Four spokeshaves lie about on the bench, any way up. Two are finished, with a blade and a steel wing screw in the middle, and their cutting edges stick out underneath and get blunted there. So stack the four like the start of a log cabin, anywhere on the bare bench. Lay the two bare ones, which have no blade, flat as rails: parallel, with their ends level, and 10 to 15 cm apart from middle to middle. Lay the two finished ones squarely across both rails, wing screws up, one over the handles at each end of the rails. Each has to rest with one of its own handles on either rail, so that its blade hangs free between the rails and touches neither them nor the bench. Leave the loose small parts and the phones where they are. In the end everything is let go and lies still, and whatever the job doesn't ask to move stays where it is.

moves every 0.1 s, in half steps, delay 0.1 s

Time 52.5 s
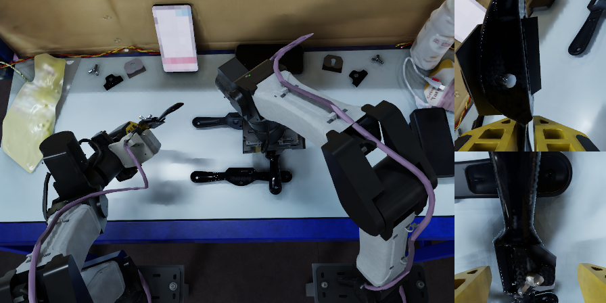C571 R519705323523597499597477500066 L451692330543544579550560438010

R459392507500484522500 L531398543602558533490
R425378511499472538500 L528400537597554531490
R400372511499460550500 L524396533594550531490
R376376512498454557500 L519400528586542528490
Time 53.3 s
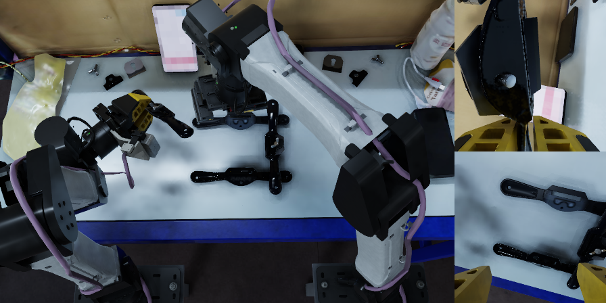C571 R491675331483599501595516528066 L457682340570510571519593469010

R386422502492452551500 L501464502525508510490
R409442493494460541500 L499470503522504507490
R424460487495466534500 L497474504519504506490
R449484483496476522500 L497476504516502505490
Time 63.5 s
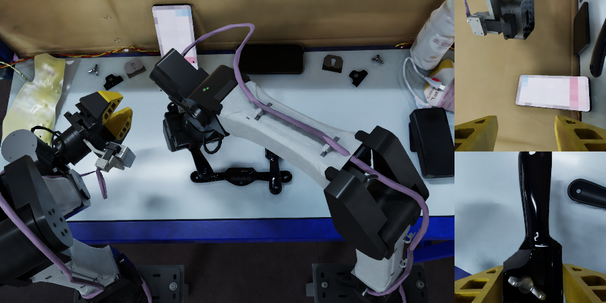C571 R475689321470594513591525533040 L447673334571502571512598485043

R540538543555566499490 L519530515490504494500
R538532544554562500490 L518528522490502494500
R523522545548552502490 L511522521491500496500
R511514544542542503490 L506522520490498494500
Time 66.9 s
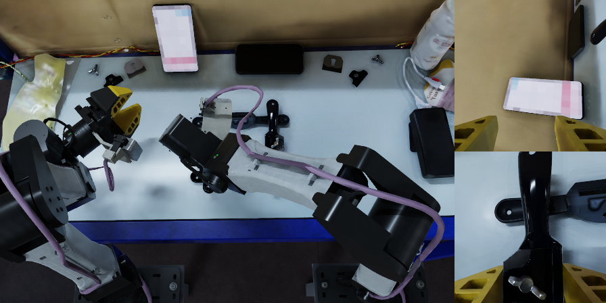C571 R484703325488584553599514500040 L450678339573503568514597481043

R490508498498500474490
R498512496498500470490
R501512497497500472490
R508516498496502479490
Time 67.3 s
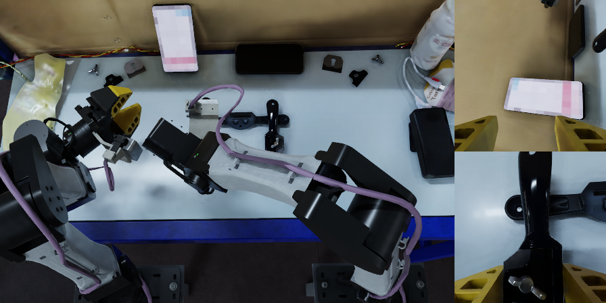C571 R480704325496584554600503502040 L450678339573503568514597481043

R515518499497502486490
R514520502497504490490
R510520502498502492490
R510518502499502494490
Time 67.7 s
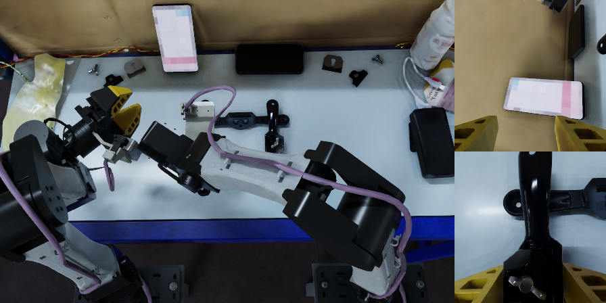C571 R481705324499585553600500502040 L450678339573503569514597481043

R508516503497502495490
R510514502497502495490
R510514502497502495490
R510514502497502495490
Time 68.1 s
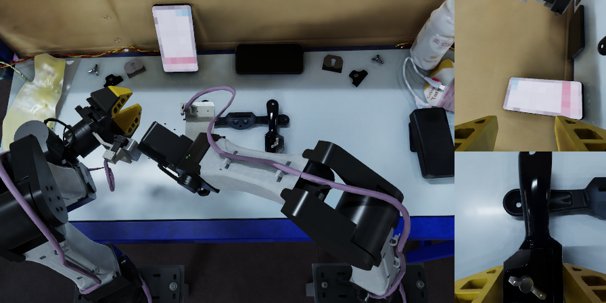C571 R480705324499585553600500502040 L450678339573503569514597481043

R509514500497502495490
R511514499496502493490
R512514501496502493490
R512514501496502493490
R512514501496502493490
R511514499496502493490
R511514499496502493490
R509512500497502495490
R509506500
R509506500
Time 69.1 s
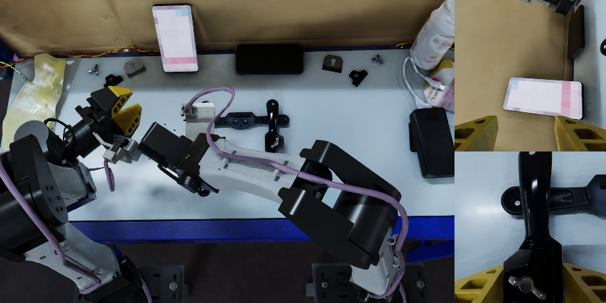C571 R481706324500585553600499502040 L450678339573503569514597481043

R509506500
R509506500
R509506500
R509506500
R508506498
R506506499
R504504500
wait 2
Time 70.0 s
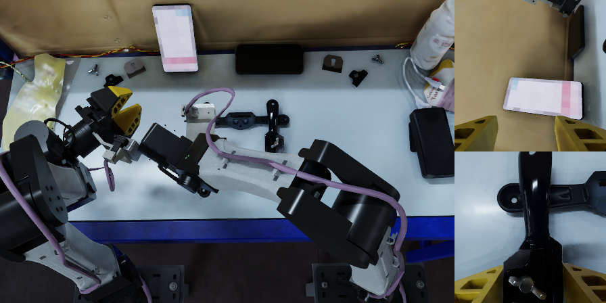C571 R481707324501585552600498502040 L450678339573503569514597481043

hold
R501500502501502497518
R501500502502500499518
R501500502500500500517
R499502498
R498504496
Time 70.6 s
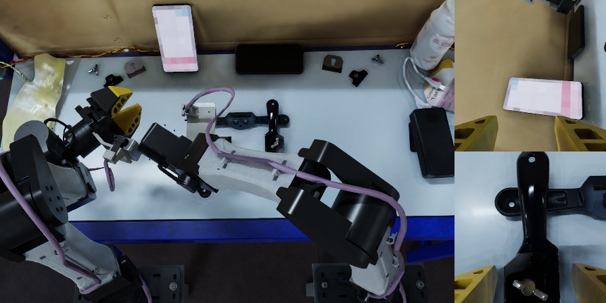C571 R482707325502584554600497501057 L450678339573503569514597481043

R498504496
R498486483
R499466471
R505430453500516500500
R510394436504532503500
R531376437506548504500
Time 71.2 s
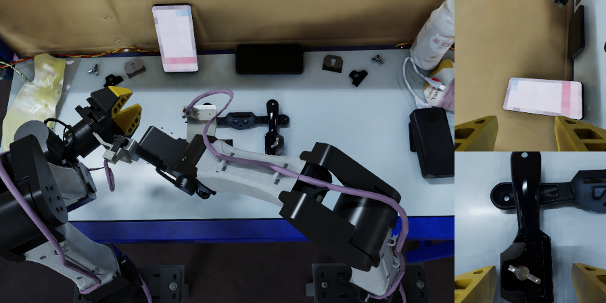C571 R482703322505584553600496497057 L450678339573503569514597481043

R565380442505560502500
R588410453502558495500
R591432458500552491500
R574454465498538492500
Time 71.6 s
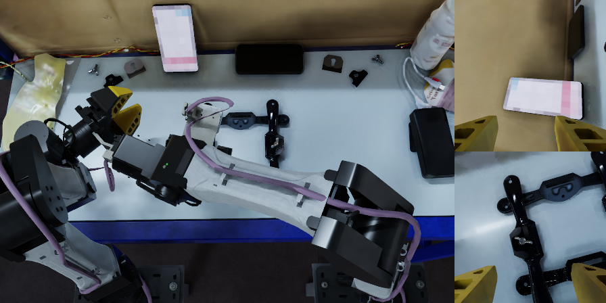C571 R484686315514582556596502473057 L450678339573503569514597481043

R554464470498528492500
R537472476497516495500
R524478481498508496500
R519486484
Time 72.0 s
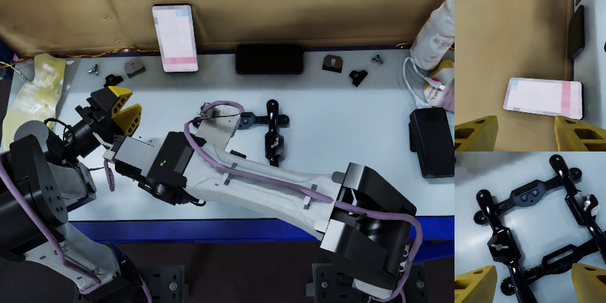C571 R490682313524581554591500460057 L450678339573503569514597481043

R515488486
R513488486
R513488486
R513488486
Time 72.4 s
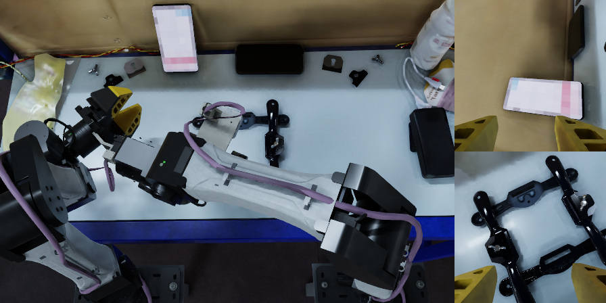C571 R491681313525581554591500458057 L450678339573503569514597481043

R513488486
R512490487
R508494489
R505500493
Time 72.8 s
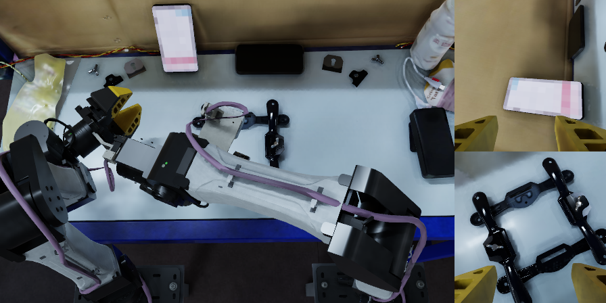C571 R492679312525581554591499459057 L450678339573503569514597481043

R503504496
R501506497
R499506498
R499506498
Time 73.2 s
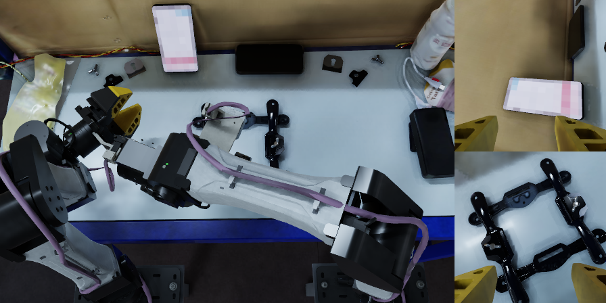C571 R492679312525581553591499459057 L450678339573503569514597481043

R499506498
R499506498
R499506498
R499506498
R499506498
R499506498
R499506498
R499506498
R499504498
R500504500
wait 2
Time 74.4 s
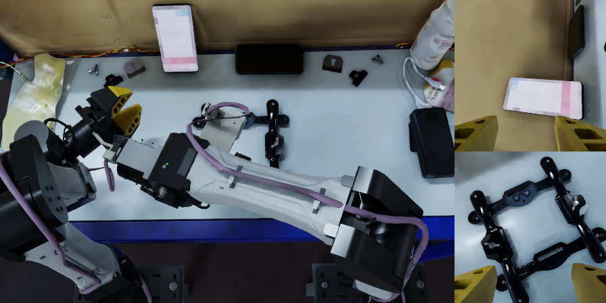C571 R492679311525581553591499459057 L450678339573503569514597481043

hold
hold
hold
hold
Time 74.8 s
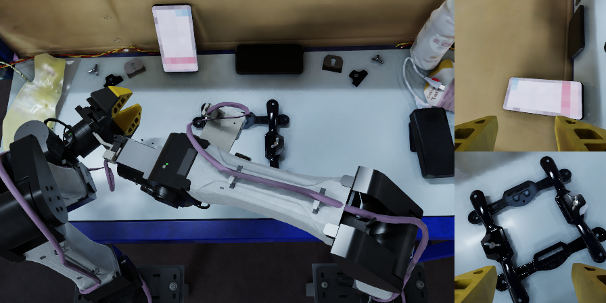C571 R492679311525581553591499459057 L450678339573503569514597481043

hold
hold
hold
hold
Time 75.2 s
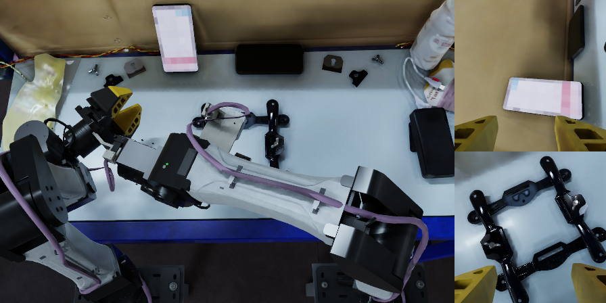C571 R492679311525581553591499459057 L450678339573503569514597481043

done
